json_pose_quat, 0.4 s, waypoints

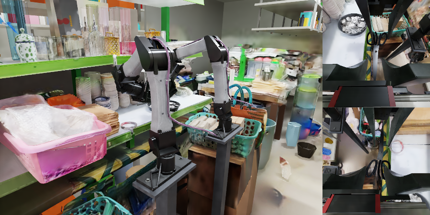R 296 -103 158, -7 80 -60, 100 5 -4, 57. L 317 -16 152, -1 -93 -36, -100 0 5, 45. Camera -403 723 434, 62 -72 -29, -76 -65 0
{"right": {"position": [0.296, -0.103, 0.158], "rotation": [0.338, -0.622, -0.641, -0.296], "gripper": 0.057}, "left": {"position": [0.317, -0.016, 0.152], "rotation": [0.412, 0.593, -0.572, 0.388], "gripper": 0.045}}

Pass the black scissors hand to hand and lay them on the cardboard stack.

{"right": {"position": [0.297, -0.103, 0.159], "rotation": [0.339, -0.622, -0.641, -0.296], "gripper": 0.015}, "left": {"position": [0.316, -0.017, 0.150], "rotation": [0.414, 0.594, -0.572, 0.385], "gripper": 0.000}}
